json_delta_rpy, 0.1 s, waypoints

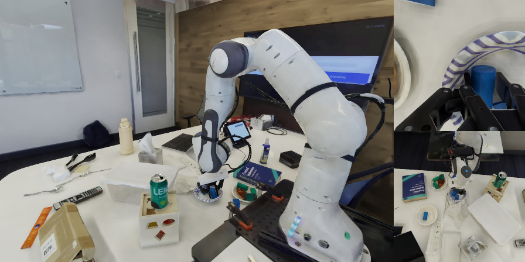R 427 -66 21, -15 -20 -97, 52 82 -25, 35. Camera -100 559 650, 69 -64 -34, -67 -74 4

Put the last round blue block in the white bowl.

{"arm": {"position": {"x": 2.7, "y": -2.3, "z": -0.1}, "rotation": {"roll": -0.2, "pitch": -1.2, "yaw": 0.2}}}
